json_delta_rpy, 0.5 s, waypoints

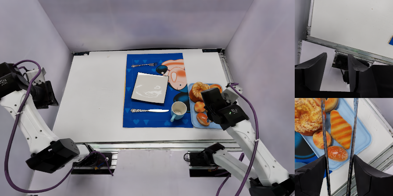R 212 -321 200, 59 -49 -64, -63 -77 0, 48. L 196 433 288, 40 10 -91, 26 -96 1, 39. Camera -110 -1 898, 48 2 -88, 0 -100 -2

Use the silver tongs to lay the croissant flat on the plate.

{"right": {"position": {"x": 2.8, "y": -1.1, "z": -14.6}, "rotation": {"roll": 7.3, "pitch": 10.0, "yaw": -0.7}, "grip": 0.73}, "left": {"position": {"x": 2.2, "y": 1.6, "z": -0.9}, "rotation": {"roll": 0.1, "pitch": -0.1, "yaw": 0.1}, "grip": 0.47}}
